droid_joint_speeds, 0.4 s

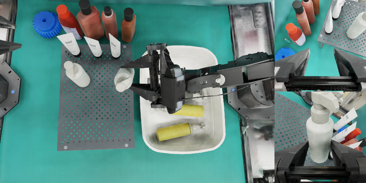R joints 4 -10 39 -122 12 94, 0 -8 231, 10 92 -38, 85 12 51, 41. L joints 22 -58 47 -1 54 1, 80 261 278, 26 -68 -68, -93 -36 0, 46. Camera -127 -8 691, 18 -5 -98, 0 -100 5

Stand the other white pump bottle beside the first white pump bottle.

[0.07, 0.21, -0.13, 0.13, 0.31, 0.60, 1.00, 0.00, 0.00, 0.00, 0.00, 0.00, 0.00, 0.29]
